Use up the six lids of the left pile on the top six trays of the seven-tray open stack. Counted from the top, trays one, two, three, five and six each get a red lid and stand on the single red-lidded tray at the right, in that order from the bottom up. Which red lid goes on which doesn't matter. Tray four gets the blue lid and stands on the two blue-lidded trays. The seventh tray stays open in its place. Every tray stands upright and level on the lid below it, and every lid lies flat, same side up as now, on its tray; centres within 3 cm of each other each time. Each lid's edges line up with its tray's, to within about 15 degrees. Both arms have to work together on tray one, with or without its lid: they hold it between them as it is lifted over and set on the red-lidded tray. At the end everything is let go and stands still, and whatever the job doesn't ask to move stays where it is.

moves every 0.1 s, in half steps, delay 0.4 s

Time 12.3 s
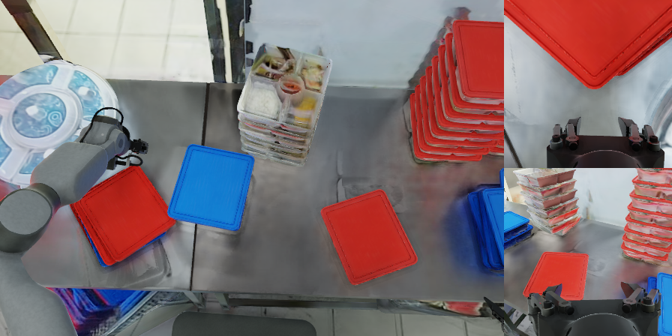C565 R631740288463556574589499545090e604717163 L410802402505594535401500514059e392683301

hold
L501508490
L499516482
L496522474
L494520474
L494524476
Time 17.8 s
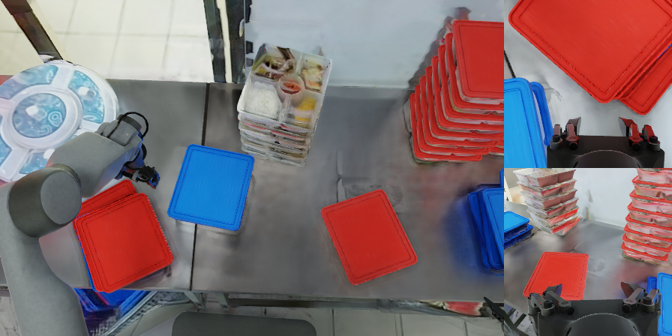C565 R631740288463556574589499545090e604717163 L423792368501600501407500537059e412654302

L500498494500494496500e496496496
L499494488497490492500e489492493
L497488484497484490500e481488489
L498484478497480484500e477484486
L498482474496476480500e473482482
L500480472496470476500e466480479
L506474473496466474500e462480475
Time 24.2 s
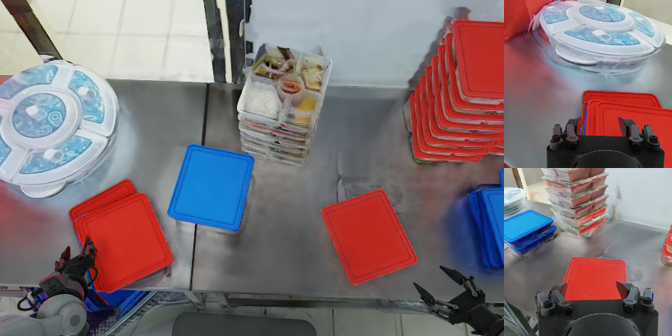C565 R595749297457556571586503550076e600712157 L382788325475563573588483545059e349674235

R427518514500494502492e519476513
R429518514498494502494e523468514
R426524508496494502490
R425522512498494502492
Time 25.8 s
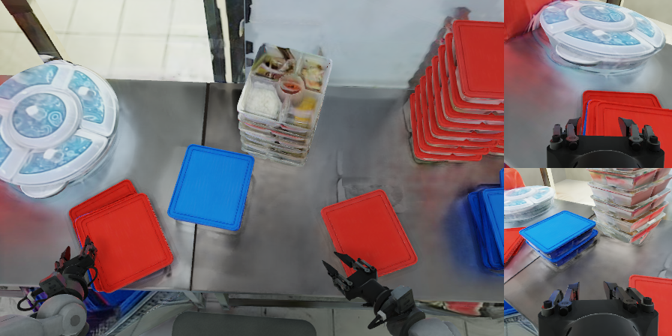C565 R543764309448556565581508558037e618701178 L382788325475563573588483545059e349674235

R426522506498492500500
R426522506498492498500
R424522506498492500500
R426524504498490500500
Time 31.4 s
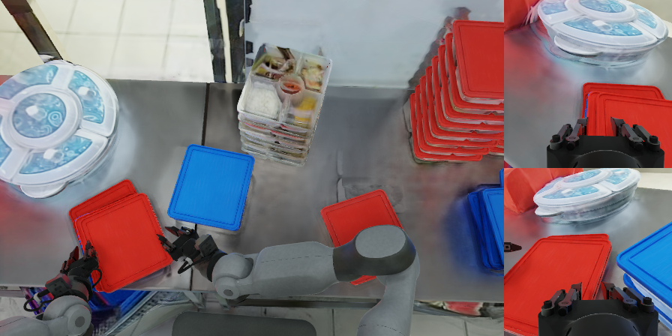C565 R434797333431554548565518573031e568713297 L382795325475564573588483545036e348683233

R487514491 L508516503
R483512487 L515512507
R479506488e490522495 L519504511
R477504490e492524495 L519504507
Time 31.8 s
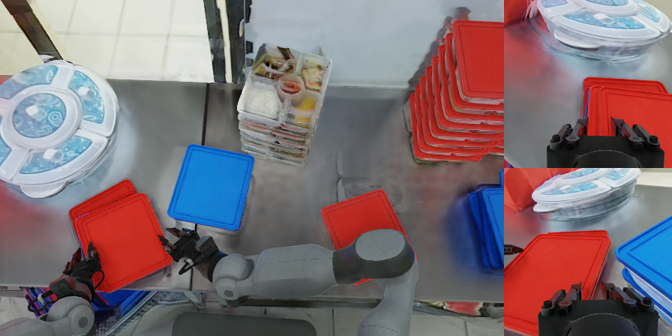C565 R434800333431554548566519573031e568717296 L382800325475564573588483545035e348689232

R479500492 L518504503
R479500492 L520504500
R485492491 L516496501
R487484489 L516488499
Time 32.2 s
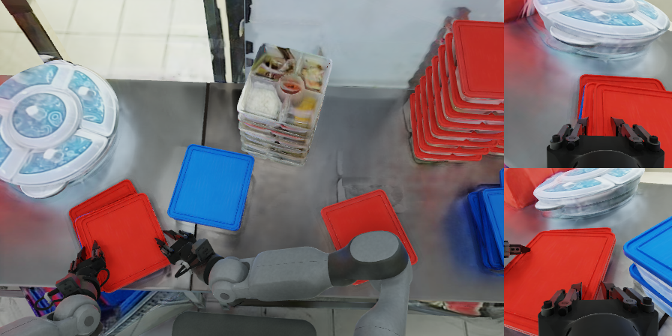C565 R432801332431554548566518573031e566719295 L385801326474564573588484545035e348695230

R497442492e520488498 L525446508500504496500
R504402500498500504500e536472499 L531408518502506496500
R519386517500504506500 L547392536504510498500
R530394520500506504500 L559402542504512498500
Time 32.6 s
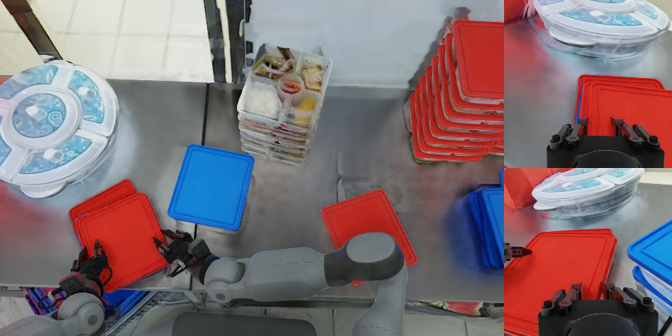C565 R430801332432555549567518572031e566720295 L386801327473564572587485546035e348696230

R540404525500508502500 L568408549504514498500
R540406525500508502500 L568412553504514498500
R546410528502510502500 L575416556506514496500
R547412530502512504500 L577418556506514496500
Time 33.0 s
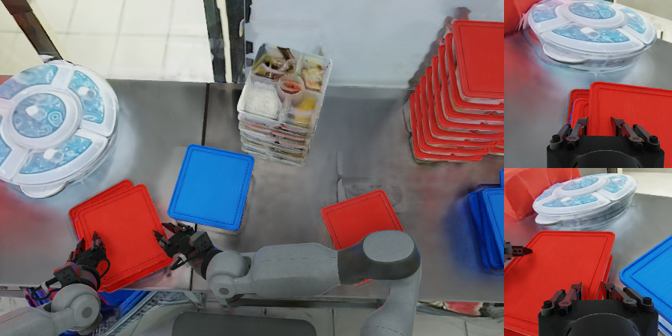C565 R435786334433555550568519570031e572715295 L390786330475565572589485544036e348687232

R548414530500512502500 L579420556506514496500
R548414530500512502500 L579420558506514496500
R547412530502512502500 L577420558506514496500
R544414529500512502500 L575420558506514496500
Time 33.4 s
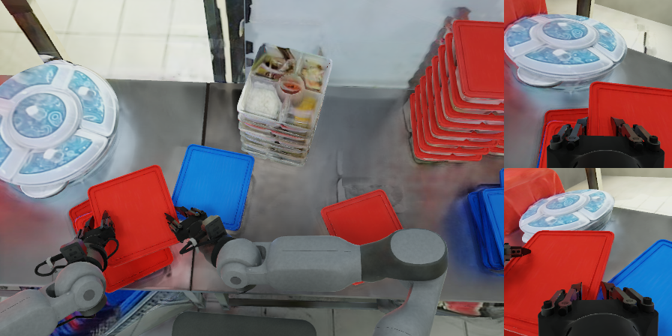C565 R445770341438556556575518564031e581706294 L400770340480564574592486537036e348693232

R545412531500512504500 L575422556504514496500
R545412533502512504500 L576426554504514496500
R545414531502512502500 L578426554504514496500e537514595
R545414531500512502500 L578428554502514496500e534490596
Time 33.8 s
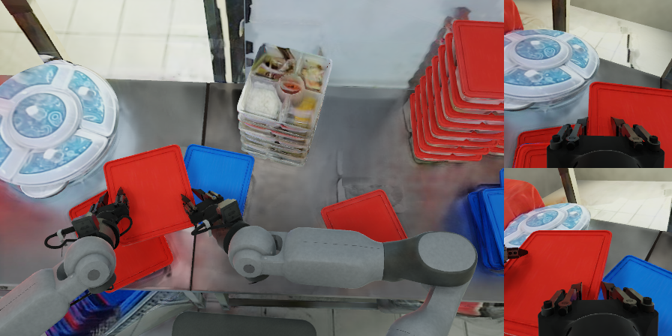C565 R458756349446557562582518555031e588699291 L413755351486563577595486529036e353715238

R543412531500512502500 L576426554502516498500
R545412535502512502500 L580428554502516498500
R545412535502512502500 L580430552502516496500e541472587
R547414534502514502500 L580432552502516496500e534452580
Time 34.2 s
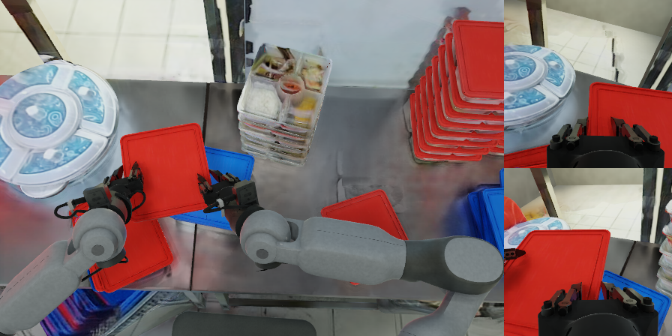C565 R469741356453558567587518546031e594691287 L425740362492561579596485521036e362724255

R545418535502514502500 L578434552502516498500
R545426537500512502500 L580440552502516498500
R545428537500512502500 L582444552502514498500e541450565
R547430536502514502500 L582446552500516498500e535434559
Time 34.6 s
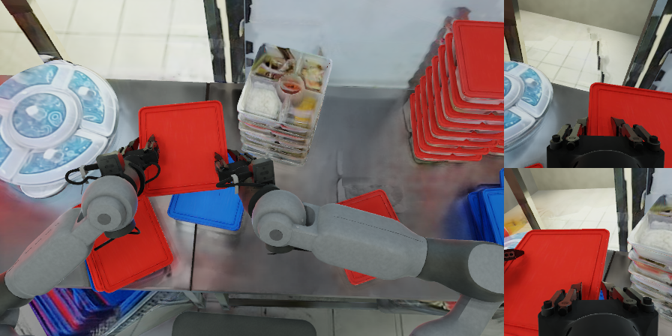C565 R481727363461558571592518536031e597684284 L437725373499560580598484513036e370721273

R522454520502506502500 L556468530500512498500
R496478504 L529492506500506498500
R486494495 L520504494
R486496495 L518502497
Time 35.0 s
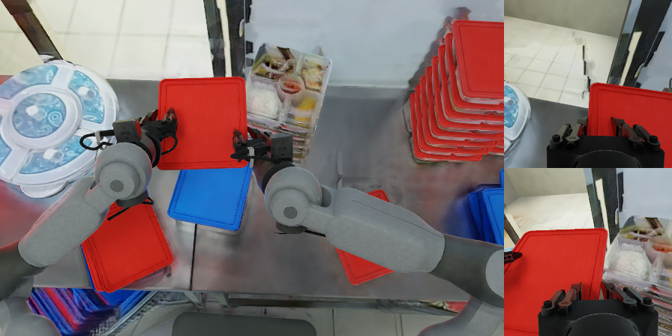C565 R493714371469559575595518525031e599679282 L450713384506559580599484505036e377713286

R486496495 L518502497
R486496495 L518502497
R486496495 L518502497
R486496495 L518502497
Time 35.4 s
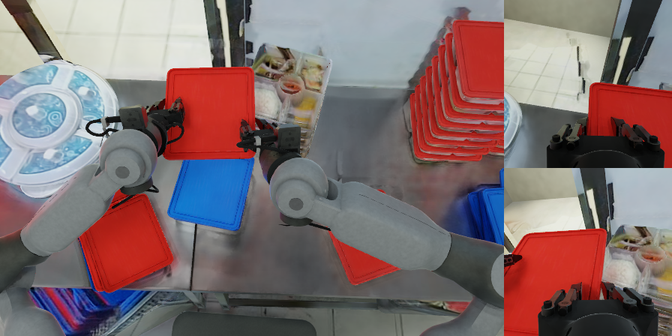C565 R496710374471559576596518523031e600677281 L453710387508559580599484502036e379709289

R494498498500500502500 L528504504500506498500
R502500504 L537506509500508498500
R509504507500502502500 L543508513500508500500e503470512
R511506507500504502500 L545508513500510500500e499460510
R506506506 L541506513500510500500
R504506506498502502500 L539506513500508498500
R509506507498504502500 L543506513500508498500e507470511
R509506507 L543506513500510498500e503458510
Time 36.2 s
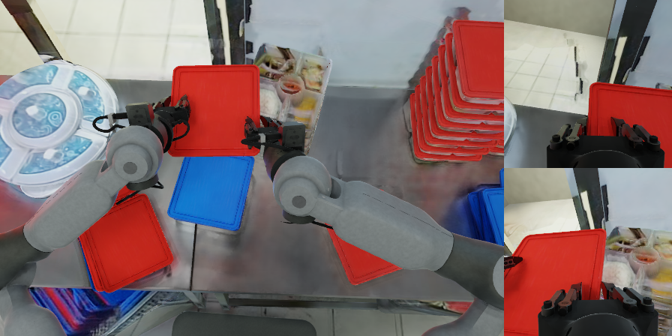C565 R499710376474558577596518520031e601678281 L457711390509559581599484500036e380706291

R507506508500502500500 L541506513500510500500
R507506508 L539508511500508498500
R507506508500502502500 L541506513500508498500e511472513
R509506507498504502500 L543506513500508498500e511464513
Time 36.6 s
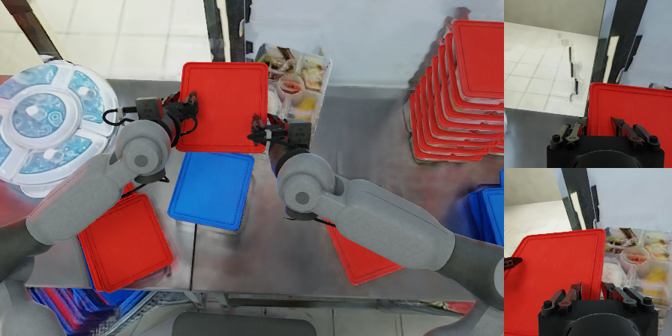C565 R503712378477559578597518516031e601678280 L462712394512558580599484497036e381702292

R507506508 L543504511500508500500
R507506510500502502500 L543506511500508500500
R507506510500502502500 L543506513500510500500
R509506507498502502500 L543506513500510498500e515474513
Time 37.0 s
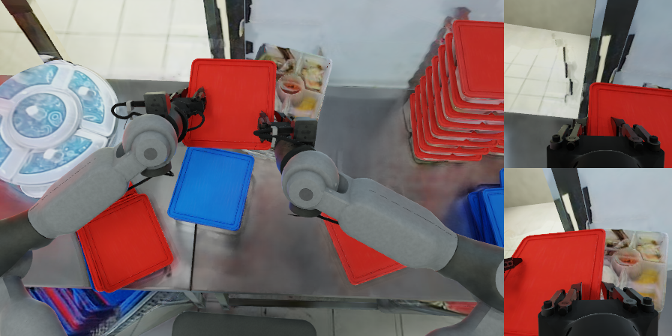C565 R507713380479559578598518513031e602679279 L466713397515558580598483494036e382697294

R509504507500502500500 L543506511500508498500e515468513
R507506508500502500500 L541504511500508500500
R509506509500504502500 L543506511500508500500
R509506509 L543504511500508498500
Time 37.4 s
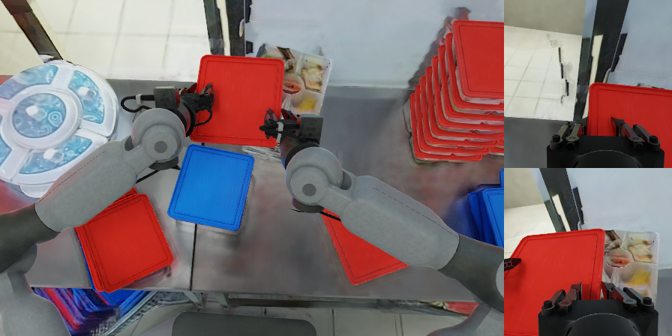C565 R511714383482559579598518509031e603679279 L471714401517558580598484491036e385695296

R509506509498502502500 L543506511500510498500e519476513
R509506509498504500500 L543506511500510500500e519472513
R507506510 L543504511500508500500
R507506510500502502500 L541504513500508500500
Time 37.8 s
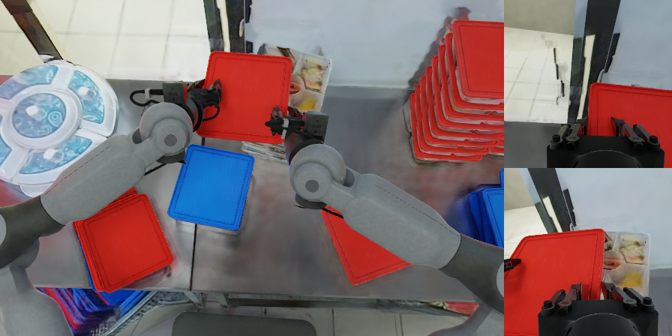C565 R515715385485559579598518505031e603680279 L475715405519557580598484488036e387691298

R507506510500502502500 L541504513500508498500
R507506510500504502500 L543506511500508498500e523478512
R507506510 L543506511500508500500e523472512
R507506510500502500500 L541504509500508500500
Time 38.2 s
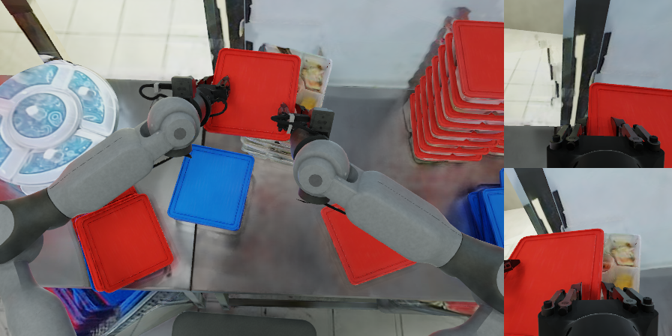C565 R519716388488559580598518501031e603680278 L480716408522557579598484485036e390688300

R509506509498502500500 L543504511500508498500
R507506510498504502500 L543506511500508500500
R507506510 L541508511500508500500e525482512
R505506510500502500500 L541508509500508498500e525478510
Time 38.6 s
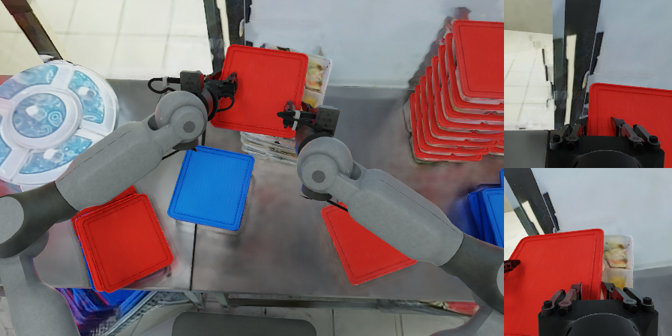C565 R523717390491559580598518498031e604681278 L485718412524557579597484482036e394685302

R507506511500502500500 L541504511500508500500
R507506511500504502500 L543504511500508500500
R507506511 L541504511500508500500
R505506510500502500500 L541506509500508498500
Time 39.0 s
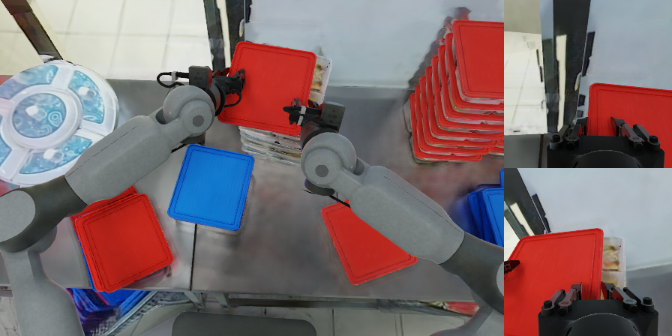C565 R528718392494560580598518494031e604681278 L490719415527557578596484479036e398683304

R507508511e498492500 L543510509498508498500e529482510
R507508511500502502500 L541512509498508500500e531478510
R507504511 L541506511500508500500
R503504508500500502500 L539504507500508498500
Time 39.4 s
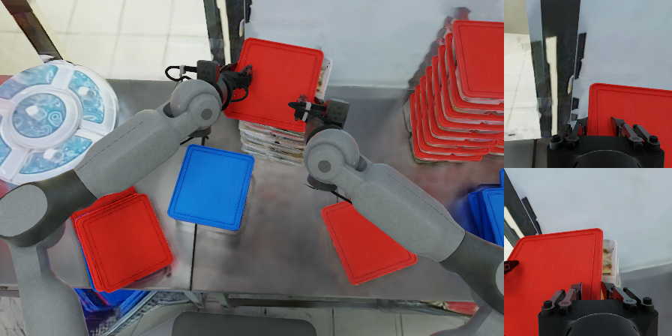C565 R532719395497560580598518490031e604681278 L494719419529556577596484476036e403682306

R498514506 L532516502500506500500
R496524504500500500500 L528526498
R496530502 L528532498498506500500e516494505
R492522503 L526522496498506498500e514488503
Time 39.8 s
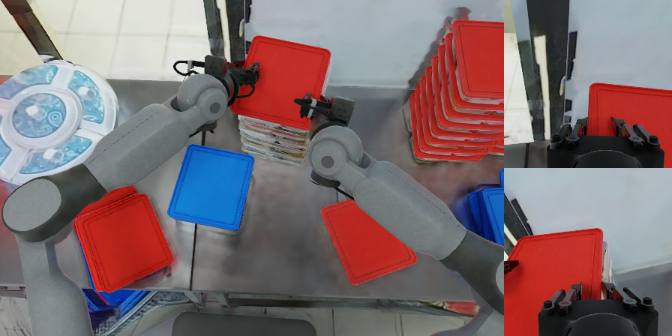C565 R535721397499560580598518488031e604681278 L499721422531556576595484473036e408680308

R490518499 L518516497
R492518497 L518518495
R497516492 L510516497
R505508488 L500512502
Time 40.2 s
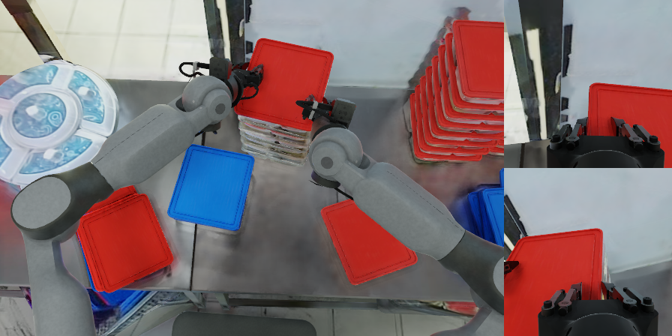C565 R537725399501560580598517486031e604682278 L501726424532557576595484472036e410680308

R509500489500500502540 L494500504500502500540
R511496493500500500540 L487498507500500502540
R507496508500504506540 L488498495498508496538e483484493
R500496522501508512527 L491498485493514490519e471482488
